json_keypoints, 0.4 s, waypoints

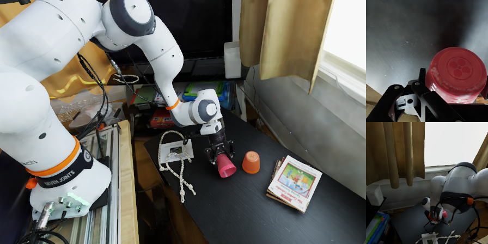R 464 59 47, -6 -58 -82, 99 8 -13, 67. Camera 289 -358 771, 8 73 -68, 95 -27 -18
{"arm": {"points": [470.8, 127.9, 144.4, 421.1, 55.2, 52.1, 506.9, 62.3, 41.1]}}

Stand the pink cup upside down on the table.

{"arm": {"points": [493.1, 146.9, 208.7, 437.3, 125.5, 102.0, 481.1, 135.5, 87.5]}}
